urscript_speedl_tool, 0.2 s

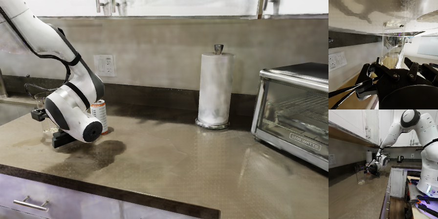R -460 316 832, -73 4 68, -68 0 -73, 88. Camera 426, 0 37 93, 100 0 0

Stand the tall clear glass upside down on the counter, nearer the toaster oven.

speedl(in_tool([0.001, 0.001, 0.028, 0.00, 0.00, 0.00]), a=5)
rq_move(0)
